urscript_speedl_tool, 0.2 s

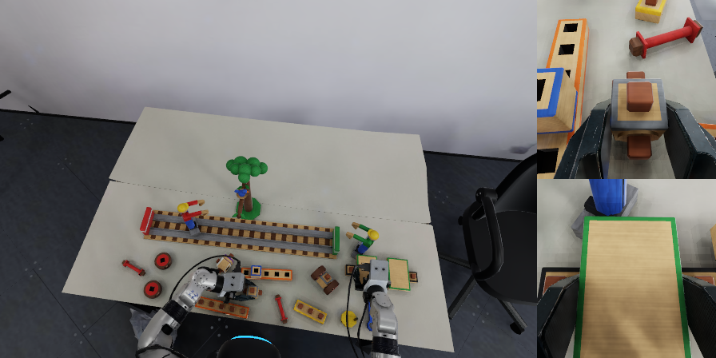R 323 1045 262, 8 67 74, 99 0 -10, 64. L -35 1045 200, 86 50 -9, -10 -1 -99, 31. Camera 1073, 1 87 49, 100 -1 0

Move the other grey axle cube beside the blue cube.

speedl(in_tool([-0.003, 0.000, -0.001, 0.01, -0.03, 0.01]), a=5) # right
rq_move(11) # right
speedl(in_tool([-0.013, -0.002, 0.006, 0.00, 0.00, 0.00]), a=5) # left
rq_move(255) # left
